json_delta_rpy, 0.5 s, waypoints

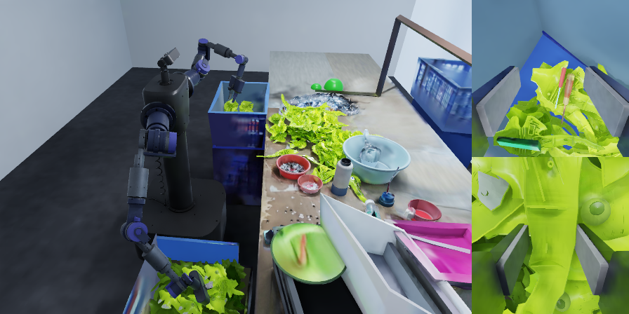R 239 -621 -407, 19 35 -92, 48 -85 -23, 36. L 225 637 154, -29 -20 -94, -57 82 0, 53. Camera 494 -1560 1135, -9 82 -56, 99 11 0

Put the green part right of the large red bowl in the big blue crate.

{"right": {"position": {"x": -1.9, "y": -0.9, "z": -1.0}, "rotation": {"roll": -0.2, "pitch": 0.0, "yaw": -0.1}, "grip": 0.00}, "left": {"position": {"x": 1.2, "y": -0.6, "z": -1.6}, "rotation": {"roll": 0.0, "pitch": 0.1, "yaw": 0.5}}}
